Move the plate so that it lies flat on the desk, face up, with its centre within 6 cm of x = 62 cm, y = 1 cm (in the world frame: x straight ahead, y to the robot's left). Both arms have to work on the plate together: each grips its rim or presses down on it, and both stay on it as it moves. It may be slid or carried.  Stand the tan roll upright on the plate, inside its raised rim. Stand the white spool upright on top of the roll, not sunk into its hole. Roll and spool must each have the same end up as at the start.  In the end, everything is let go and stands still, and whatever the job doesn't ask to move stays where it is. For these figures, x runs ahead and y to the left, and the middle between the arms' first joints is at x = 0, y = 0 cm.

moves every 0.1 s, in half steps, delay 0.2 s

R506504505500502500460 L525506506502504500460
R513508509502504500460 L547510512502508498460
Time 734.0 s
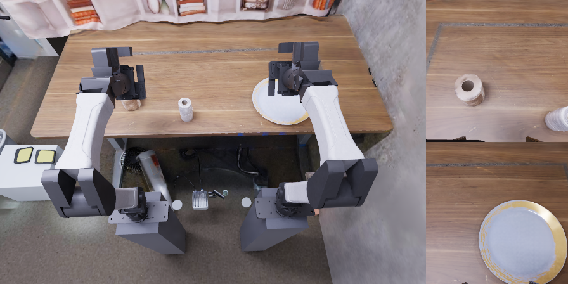C562 R558664387496570572600500505073 L434664384497567574600501503073

R517514515502504500460 L574518520504514498460
R524520518504506500462 L582528521502514498462
R524528518502506500483 L580538523500512500483
R526540520 L578552524496510500500
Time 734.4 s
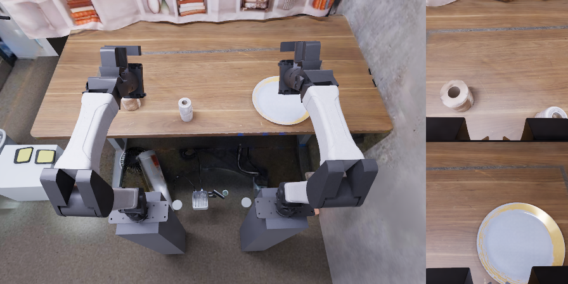C562 R560663388498568573600500503009 L443662386504564576600500495008

R526546520498504500500 L576564526494508501500
R526552522496504500500 L576570524492508503500
R517552517494502501500 L550562516492502503500
R518556519494502501500 L552558518494504502500
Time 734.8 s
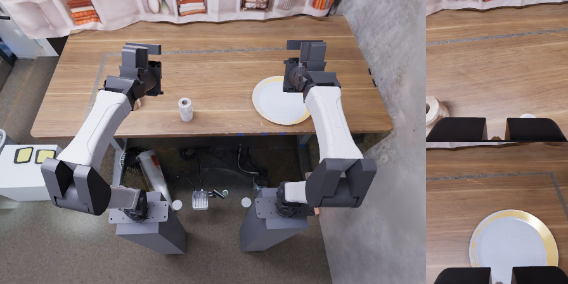C562 R564663391501564577600500498000 L457663389512561578599499485000

R522556520494502501500 L556556519494504502500
R526560524496504500500 L574562522494510502500
R520556518494502499500 L557560515492506503500
R520556518494500499500 L556554517494506502500
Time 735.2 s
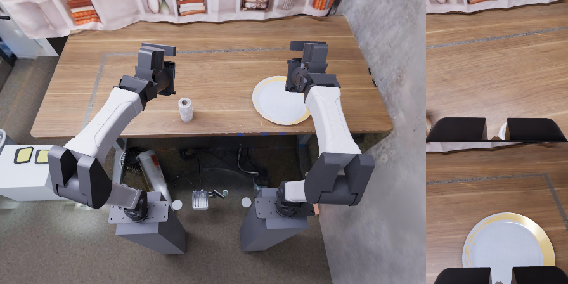C562 R567666394503563578600501495000 L466665392516559579598499481000

R522554520494502499500 L560548521498506502500
R530558524496504500500 L578550526498510502500
R521558514494502501500 L562544519498508502500
R521560514494502501500 L560536523500508502500
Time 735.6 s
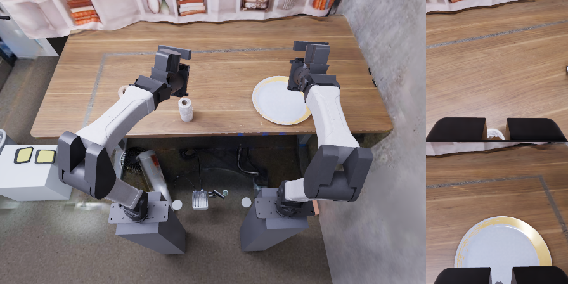C562 R572668398507561579600501491000 L478670394522560577596499473000

R520558518494502501500 L565526529502506500500
R526560522496502500500 L581528533504510500500
R519558514494502501500 L566530527502508500500
R521560512494502501500 L562536523500508500500
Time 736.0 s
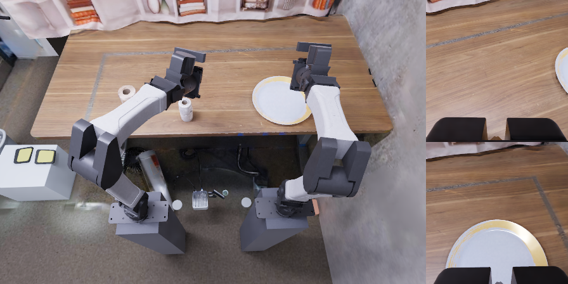C562 R575671400509559580599501488000 L486674396526560576595500468000

R521558516494502501500 L566536525500508502500
R528564520496504500500 L583536531502512500500
R521562512494502501500 L566534521502510502500
R519562512494502501500 L566538519500510502500
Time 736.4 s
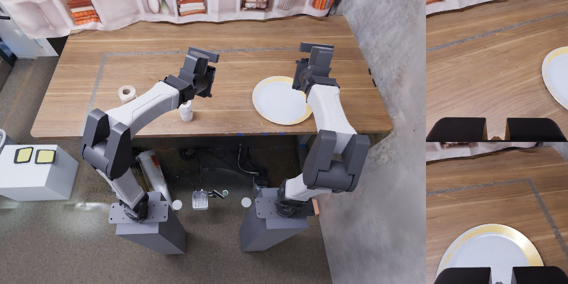C562 R579674404512557581599501485000 L499676400532558575592499461000

R521558514494502501500 L568538522500512502500
R528560520496504500500 L585538529502514500500
R523560512494504501500 L568540518500512502500
R521560510494504501500 L569542514500514504500
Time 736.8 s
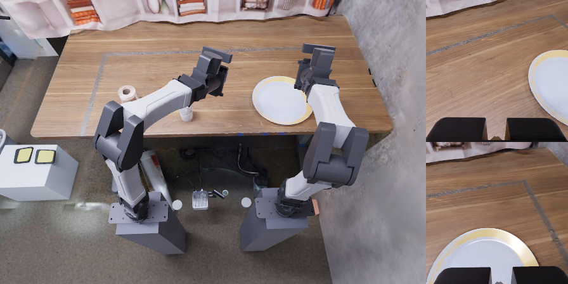C562 R583677407515556582598501482000 L510678404537555574590499456000

R523560512494504501500 L574542518500516504500
R529564516494506501500 L588542525502518502500
R525562510492506501500 L567544514500516504500
R525560510494506501500 L569550510498518504500
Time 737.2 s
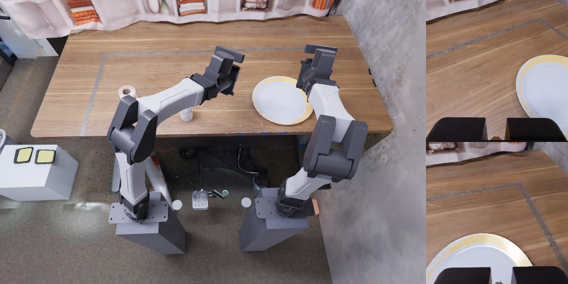C562 R587679411517554583598501480000 L521680407542553574587499451000

R525558512496506500500 L575550512498518504500
R531562515496508500500 L590550521500520504500
R525560508494506501500 L571550510499518506500
R523564506494506501500 L571556506497520506500
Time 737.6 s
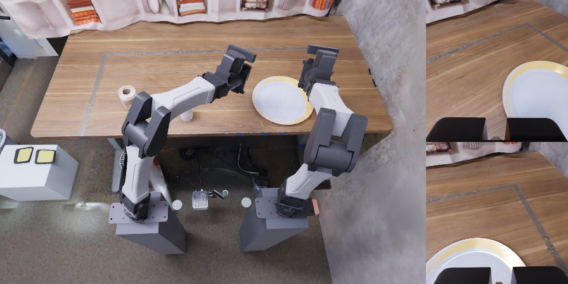C562 R590682414519552583597501477000 L531682410547551572584499446000

R523564508494506501500 L573558508497520506500
R527572510494508501500 L586562515499520506500
R522572502492508503500 L564568503495518508500
R518574497492508503500 L564582497493518511500
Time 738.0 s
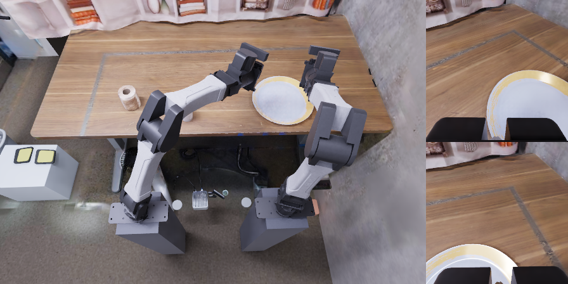C562 R593685417521550584597501476000 L543682414554547570580498440000

R516570495492506501500 L560586497493518511500
R516574495492506503500 L562586503493518511500
R513576491490506503500 L554592495491518513500
R511568487490506503500 L533588489489514515500
